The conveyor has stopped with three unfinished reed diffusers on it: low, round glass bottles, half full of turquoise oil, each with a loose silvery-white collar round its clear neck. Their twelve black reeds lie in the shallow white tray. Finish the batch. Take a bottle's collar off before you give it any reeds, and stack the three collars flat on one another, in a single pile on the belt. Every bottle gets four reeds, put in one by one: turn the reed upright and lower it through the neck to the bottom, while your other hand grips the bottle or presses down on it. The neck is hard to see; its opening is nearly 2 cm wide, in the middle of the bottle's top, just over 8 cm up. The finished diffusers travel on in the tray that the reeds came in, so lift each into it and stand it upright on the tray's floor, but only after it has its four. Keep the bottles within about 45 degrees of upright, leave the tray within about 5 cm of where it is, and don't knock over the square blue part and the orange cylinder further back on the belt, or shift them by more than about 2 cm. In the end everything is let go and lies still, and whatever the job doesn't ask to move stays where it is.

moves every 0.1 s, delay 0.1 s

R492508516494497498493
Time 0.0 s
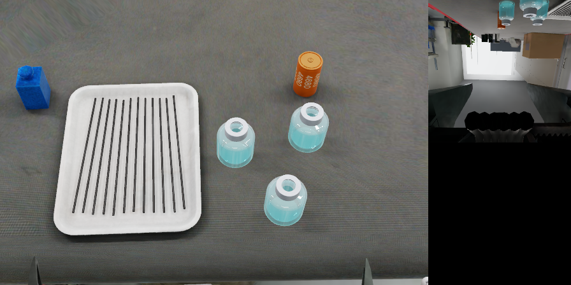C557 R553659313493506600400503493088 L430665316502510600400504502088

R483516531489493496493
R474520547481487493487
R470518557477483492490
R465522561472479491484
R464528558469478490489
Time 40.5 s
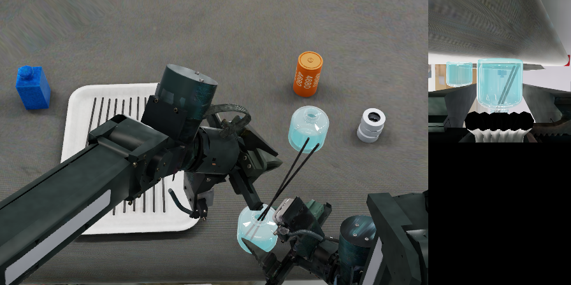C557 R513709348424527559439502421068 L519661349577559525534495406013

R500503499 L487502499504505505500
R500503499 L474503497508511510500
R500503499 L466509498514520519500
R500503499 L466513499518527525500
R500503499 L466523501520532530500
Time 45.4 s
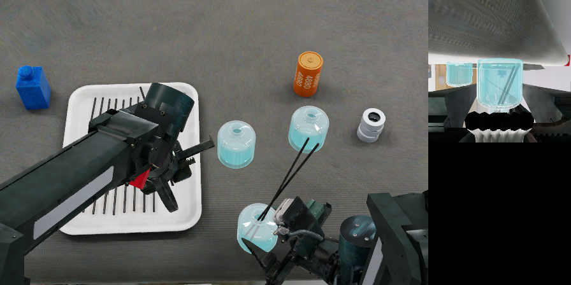C557 R513709348424527559439502421068 L481686362514593533413528458002

R500503499 L529428478478469470499
R500503499 L535429477478468470499
R500503499 L541436475477468470499
R500503499 L546441475477468469499
R500503499 L547449476477468469499
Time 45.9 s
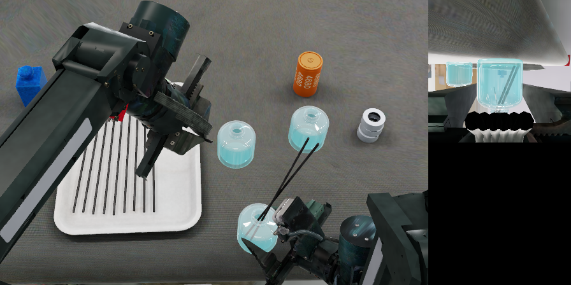C557 R513709348424527559439502421068 L498654354546587520463539416002

R500503499 L547452478478468469499
R500503499 L543457482479468468499
R500503499 L540460485480468467499
R500503499 L527471492483472472499
R500503499 L517478498487477477499
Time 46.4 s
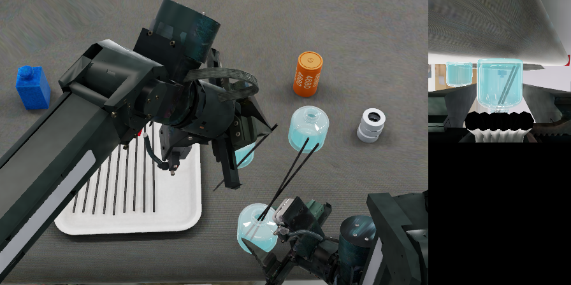C557 R513709348424527559439502421068 L517639346570567525521514403002

R500503499 L508485500493487486499
R500503499 L503488501498494493499
R500503499 L501491500500498497499
R500503499 L500492499
R500503499 L500492499
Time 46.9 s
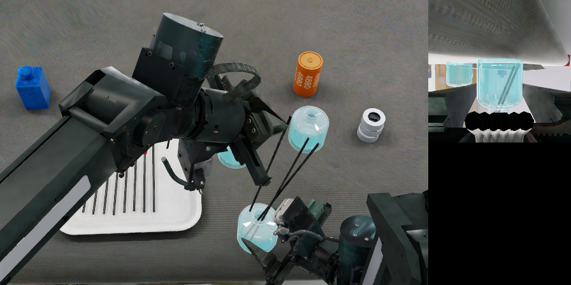C557 R513709348424527559439502421068 L519637346574561529533504406002

R500503499 L500492499
R500503499 L500494500
R500503499 L500496500
R500503499 L500498500
R500503499
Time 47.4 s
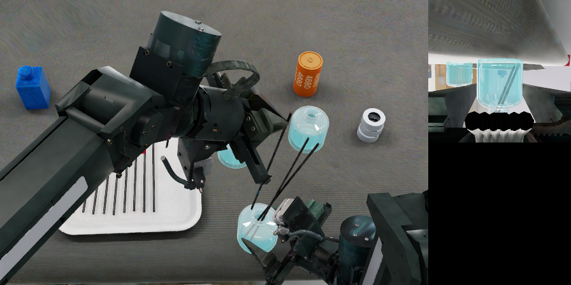C557 R513709348424527559439502421068 L519636346574560530534505406002

R500503499
R500503499
R500503499 L508504499
R500503499 L516510499
R500503499 L513512499
R500503499 L506515500
R500503499 L500515501
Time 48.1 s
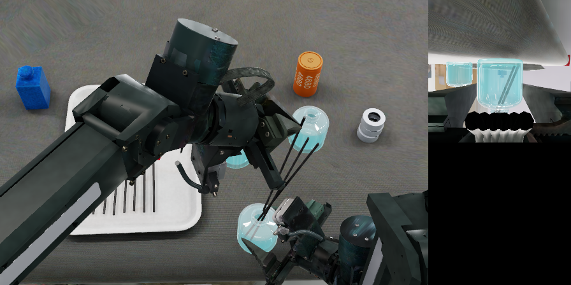C557 R513709348424527559439501421068 L523638345575559530533505406002

R500503499 L499516502
R500503499 L497522502
R500503499 L497525501
R500503499 L497530501
R500503499 L497533502
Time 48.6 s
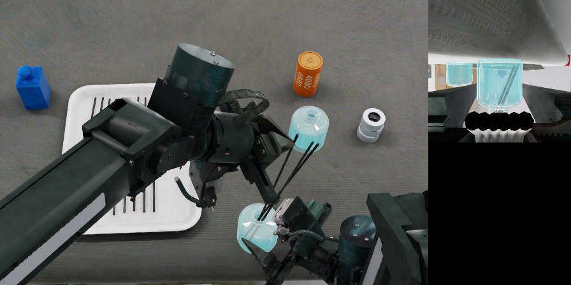C557 R513709348424527559439501421068 L521649345574560530535504406002

R500503499 L497529502
R500503499 L498525501
R500503499 L500517500
R500503499 L500512500
R500503499 L500506500501502500514
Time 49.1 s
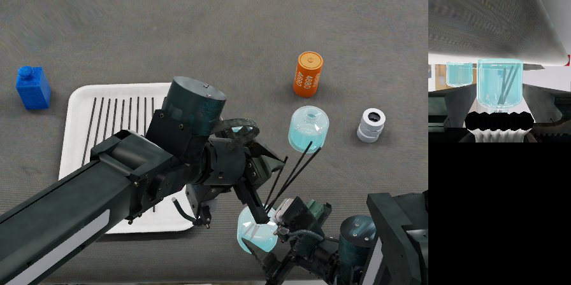C557 R513709348424527559439501421068 L520659346574559531535505406002

R500503499 L500505500500502500512
R500503499 L501504499500502500509
R500503499 L501504499
R500503499 L501505499
R500503499 L500505498
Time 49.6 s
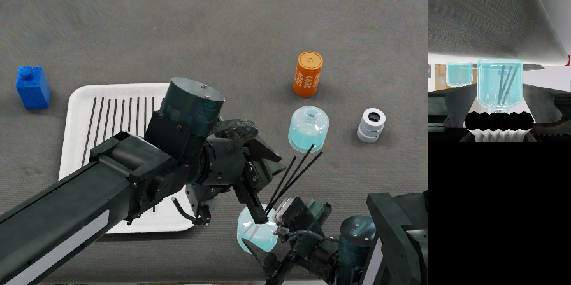C557 R513709348424527559439501421068 L520659346575559530534505406013

R500503499 L487505497503505505500
R500503499 L474505495506510510500
R500503499 L465509497512519519500
R500503499 L465512499517526526500
R500503499 L464519502519531530500
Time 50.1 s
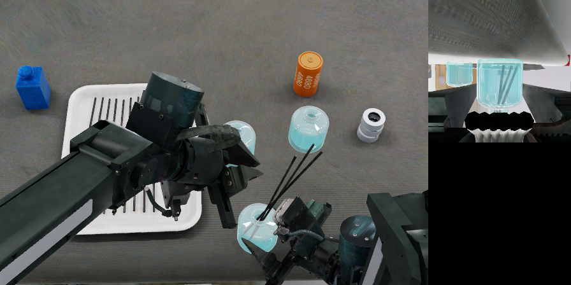C557 R513709348424527559439501421068 L510662346568569524512522403013

R500503499 L461528505519531532500
R500503499 L459532509519531532500
R500503499 L460533512520531531500
R500503499 L461535515520532531500
R500503499 L462536517520532532500
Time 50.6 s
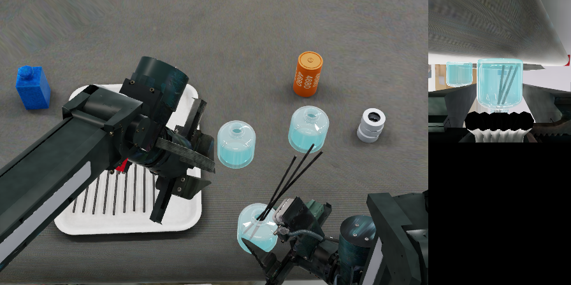C557 R513709348424527559439501421068 L493676350541589520453539421013

R500503499 L464538519520531532500
R500503499 L465539519521531531500
R500503499 L469541520521531531500
R500503499 L472540522521531531500
R500503499 L476540521521531531500
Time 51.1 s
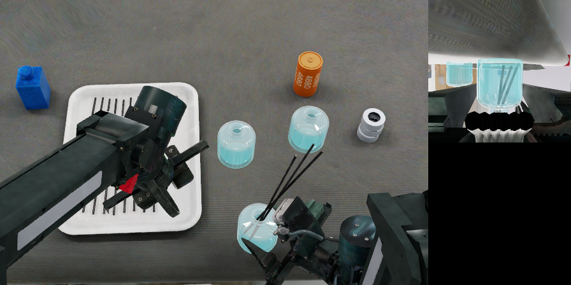C557 R513709348424527559439501421068 L477695357510593534408522466013

R500503499 L480539520521530530500
R500503499 L486538516515519519500
R500503499 L492536513508509509500
R500503499 L497520509504502502500
R500503499 L498506506
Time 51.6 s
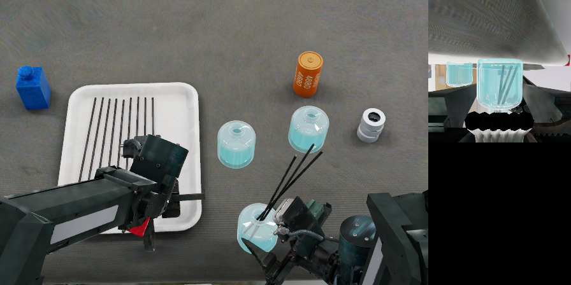C557 R513709348424527559439501421068 L471714361498588548400500495013

R500503499 L499498504
R500503499 L499498502
R500503499 L499498502
R500503499 L498499502
R500503499 L498499501
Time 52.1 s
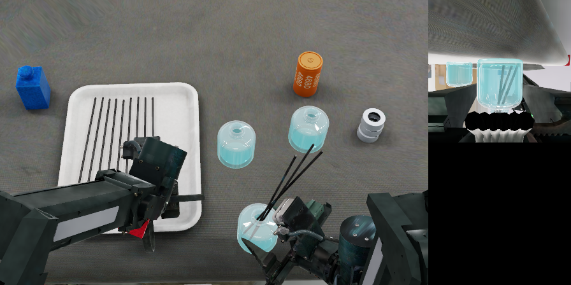C557 R513709348424527559439501421068 L471713362498587549400500495013

R500503499 L499499501
R500503499
R500503499
R500503499 L500508500
R500503499 L499517500
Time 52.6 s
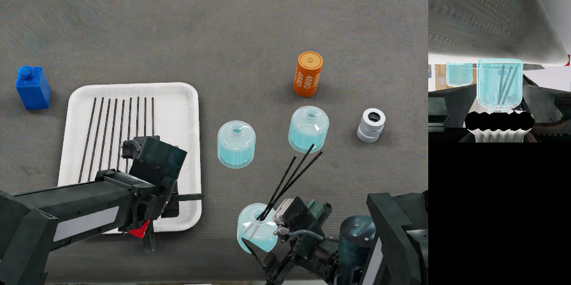C557 R513709348424527559439501421068 L471713362498587550400500495013

R500503499 L499519500
R500503499 L499515500
R500503499 L501508501
R500503499 L500508498
R500503499 L500508496498501501487
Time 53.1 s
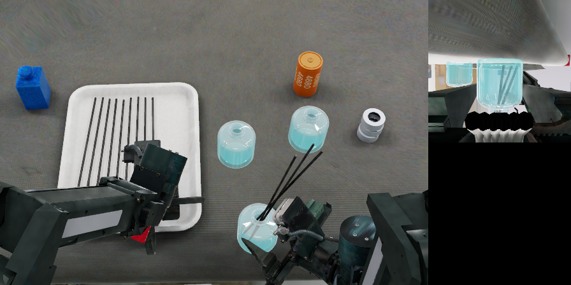C557 R513709348424527559439501421068 L471717364497586552400500494013

R500503499 L499508495497501501487
R500503499 L500508494497501500500
R500503499 L499508494497501500500
R500503499 L499508494497501500500
R500502499 L499507494497501500500
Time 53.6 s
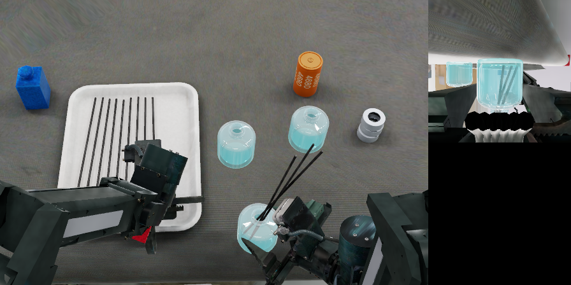C557 R513709348424527559439501421068 L471717364497585552400500494002

R500503499 L499499494497500500499
R500503499 L499491494497500500499
R500503499 L502468493492493493499
R500503499 L506446495489485485499
R500503499 L511428495485476477499
R500503499 L513423491481471473499
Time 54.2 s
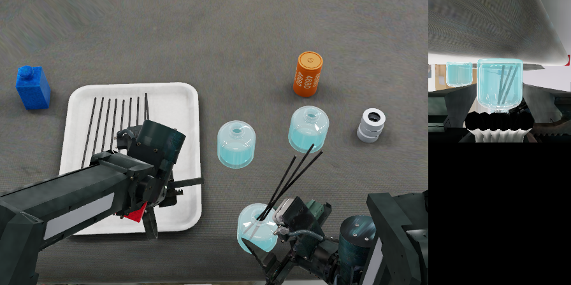C557 R513709348424527559439501421068 L473700363503590542403513479002

R500503499 L519425484477468471499
R500502499 L524426481476468470499
R500503499 L532430478475467470499
R500503499 L538435477475467470499
R500503499 L544442476474467471499
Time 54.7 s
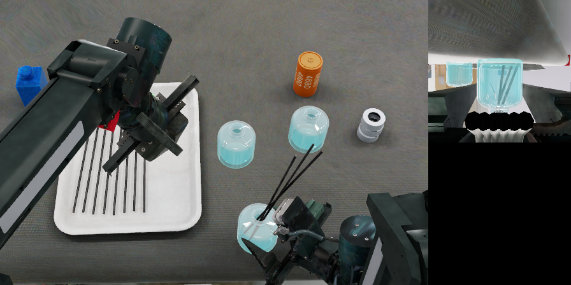C557 R513709348424527559439501421068 L486663360532592523441539429002

R500503499 L549444476474468470499
R500503499 L551451477474467470499
R500503499 L551457479475467470499
R500502499 L547465483476467470499
R500502499 L543466488477466469499
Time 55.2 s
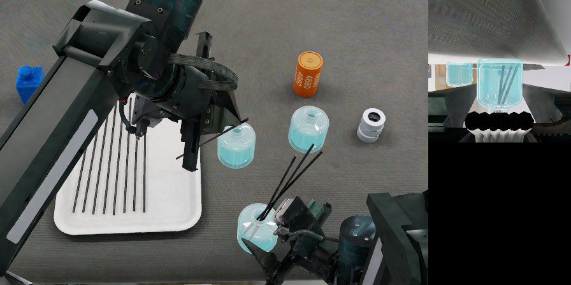C557 R513709348424527559439501421068 L510643351562576517500522402002

R500503499 L529474494481471473499
R500503499 L518481498485476477499
R500502499 L509488500491487486499
R500503499 L504490501497494493499
R500503499 L502494499499499497499
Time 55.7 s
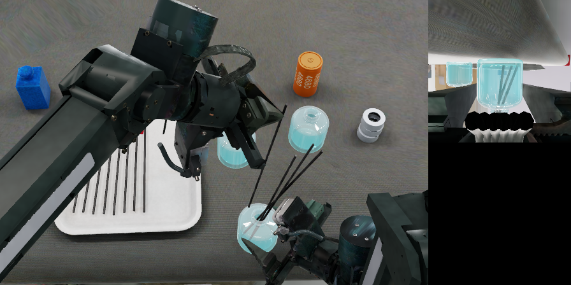C557 R513709348424527559439501421068 L518637350574561527534500406002

R500503499 L501495498
R500503499 L501495498
R500502499 L501495498
R500503499 L500496498
R500503499 L500497499
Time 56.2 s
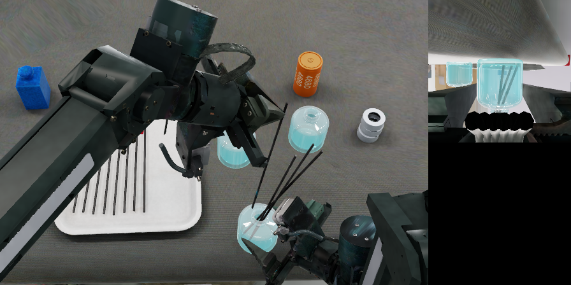C557 R513709348424527559439501421068 L518636350575561526534499406002

R500502499 L500498499
R500503499
R500503499
R500502499 L506505499
R500503499 L512510498
R500503499 L509512499
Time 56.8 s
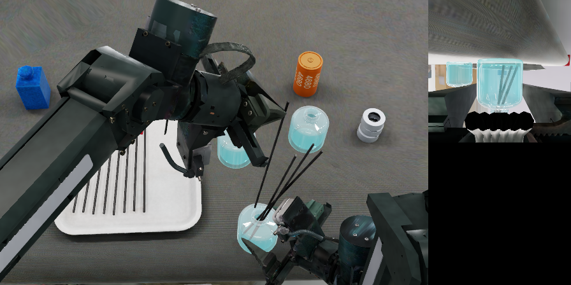C557 R513709348424527559439501421068 L520636349576560526534499406002

R500503499 L504512501
R500503499 L500514502
R500503499 L498515502
R500502499 L497520502
R500503499 L497523502
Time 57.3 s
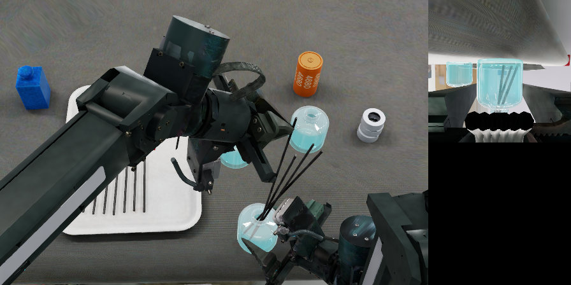C557 R513709348424527559439501421068 L521644348576561525533498406002

R500503499 L497529502
R500503499 L497533502
R500502499 L497530502
R500502499 L497524502
R500503499 L499515501
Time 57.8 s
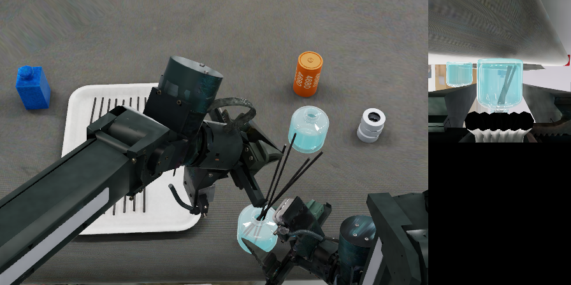C557 R513709348424527559439501421068 L519659348575561525534497406002

R500503499 L499509501
R500503499 L500504501502500499514
R500503499 L500502501501500500512
R500502499 L500501501500500501508
R500502499
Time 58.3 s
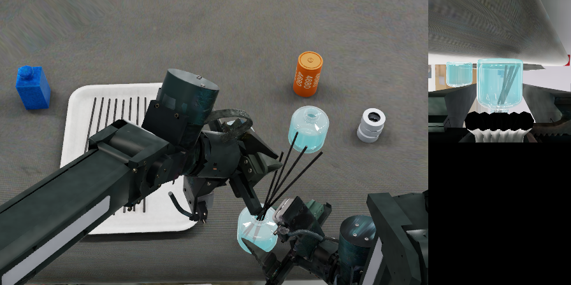C557 R513709348424527559438501421068 L519660348576560526534498406013

R500503499 L499502500
R500503499 L499503500
R500502499 L484504498504505505500
R500502499 L468503497507510510500
R500503499 L453505498513519518500
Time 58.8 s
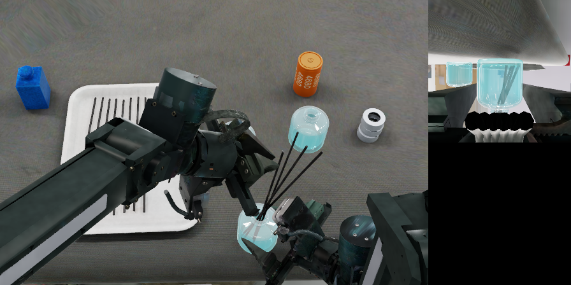C557 R513709348424527559438501421068 L514661348573564525529503404013

R500503499 L449505499518527524500
R500503499 L444511500520532528500
R500503499 L439517503520534530500
R500484499499501499490 L434523507520534532500
R500465499499503499490 L432523508520534532500
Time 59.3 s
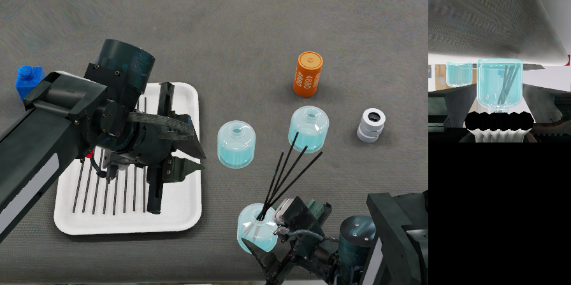C557 R514709347425530560438500422068 L487665350552584517478532408013

R487452511502508500490 L432524511521534531500
R473443526506513502490 L432525514521534531500
R460458537506519503490 L434527515521534531500
R454472544506522503490 L436525518522534530500
R455480548506526503490 L442525519523534530500
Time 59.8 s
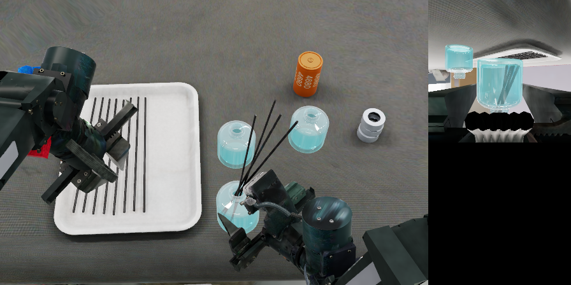C557 R500698355441535573422500437068 L456678354520595524423531444013

R455479549506527504490 L446526520523534530500
R462477555507528505490 L454527520523534530500
R469477560507528506490 L460527520523533530500
R482478565506528505490 L472529518516522520500
R488478566506528505490 L481530516510510509500
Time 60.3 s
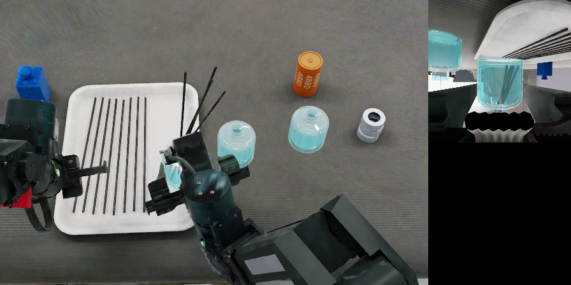C557 R482698379476534591404503473068 L435695359498589546400502493013

R490479567506525505490 L491518511505503503500
R489481565505523505490 L497506506
R491494550505517505490 L500496505
R495506535504513504490 L500497504
R498502520504508504490 L501498503
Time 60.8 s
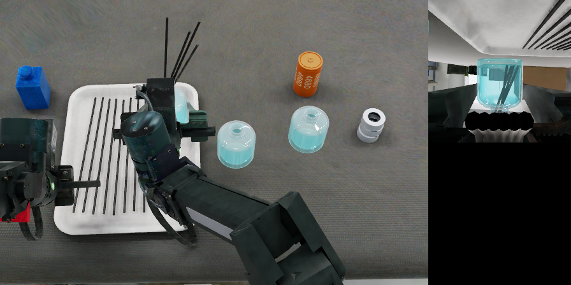C557 R477701404506533594400504504068 L433700361497588548400499495013

R499490510505504504490 L501498503
R499475508508502506490 L500498502
R497471509509501507490
R497473508509501506490
R497473508508501506490
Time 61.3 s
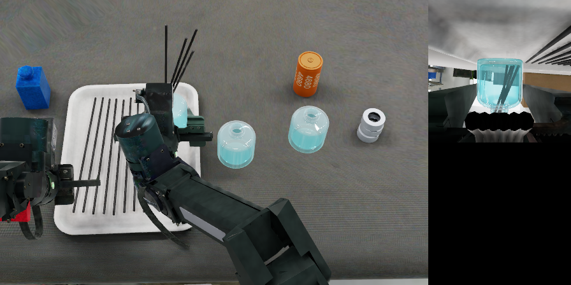C557 R477705405508534594400505507068 L433700361497587549400499495013

R498477507507501505490
R499484505504501503490
R500493502
hold
hold
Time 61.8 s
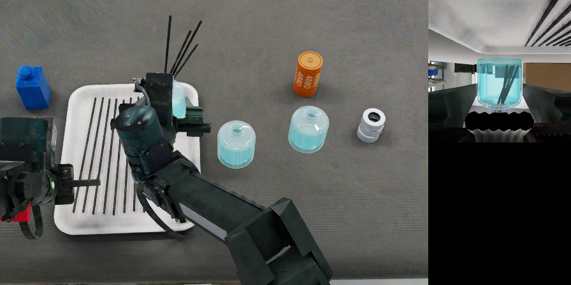C557 R477699406508529595400501508068 L433699361497587549400499495013

hold
R500511500
R500520500
R500524500
R500525500
R500517501
R499511501
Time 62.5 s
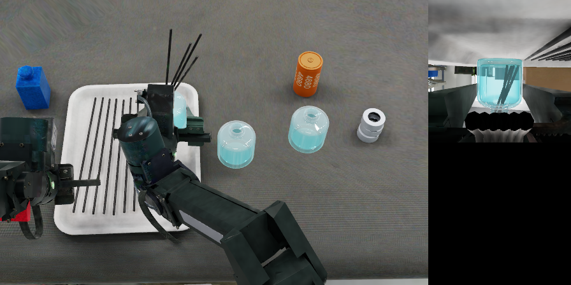C557 R477707406508530595400501508068 L433699361497587549400499495013

R499507501
R499506501
R500505500500500500517
R500505500500500500517
R500506499500500500512
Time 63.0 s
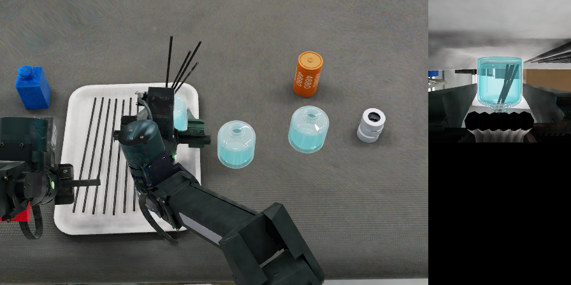C557 R477707407508528596400499509082 L433699361497587549400499495013

R500508498
R500510498
R500512498497499498500
R500511498497499499500
R499491488
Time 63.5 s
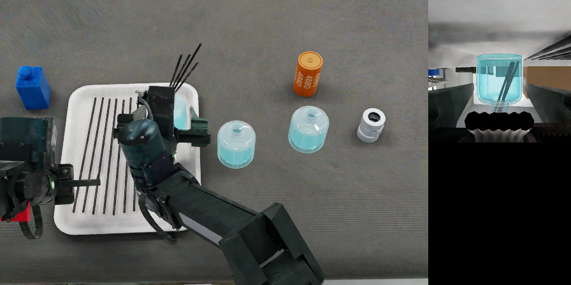C557 R477708407508528596400500509083 L433699361497587549400499495013

R497468479
R498439476501498501500
R498421475503498502500
R529447478502497501500
R559478481500496499500
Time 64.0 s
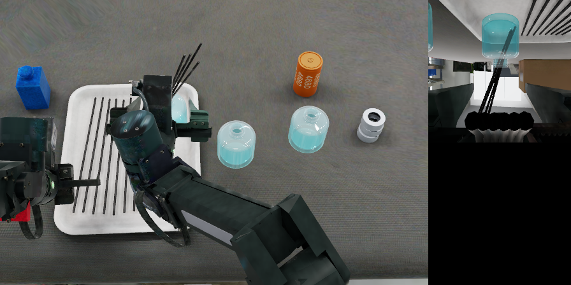C557 R479684395504528596400499504083 L433699361497587549400499495013

R580501486500496498500 L515503500
R581500487501495499500 L530507500
R572494486503493501500 L549512500
R568493485504492501500 L556516499
R570496485503493500500 L559519499
